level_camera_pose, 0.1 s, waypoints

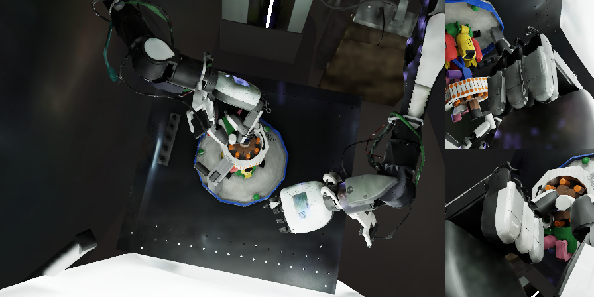R 21 962 273, 3 87 -50, -100 0 -6, 14, tips 20 91 71, 20 52 75, 16 74 8, 35 72 0, 52 73 -14. L 170 1031 163, -11 81 57, -88 18 -44, 90, tips 29 -128 71, 26 -12 75, 20 -72 11, 36 -69 -3, 50 -67 -14. Camera 1182, 0 97 25, 100 0 0
R505740318503587450400500494014t500500500i500500500m500500500r500500500l500500500 L543758291489581557412518456090t500500500i500500500m500500500r500500500l500500500

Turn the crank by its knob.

R505740321503586450400500493000 L542758291488581557412517457095t500501500i500499500
